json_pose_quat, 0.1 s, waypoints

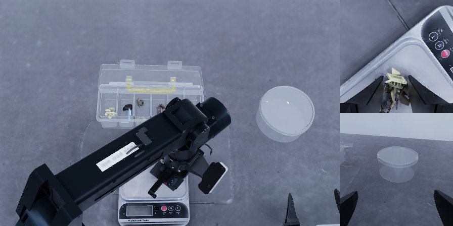R 238 -291 112, 97 8 -22, 9 -99 4, 88. L 301 -26 55, -1 2 -100, -80 60 2, 26. Camera 8 14 892, 46 -3 -89, 2 -100 4
{"right": {"position": [0.238, -0.291, 0.112], "rotation": [0.015, -0.778, -0.048, -0.626], "gripper": 0.088}, "left": {"position": [0.301, -0.026, 0.055], "rotation": [0.000, 0.445, -0.895, -0.011], "gripper": 0.026}}

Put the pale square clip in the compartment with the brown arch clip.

{"left": {"position": [0.301, -0.025, 0.063], "rotation": [0.001, 0.450, -0.893, -0.011], "gripper": 0.022}}
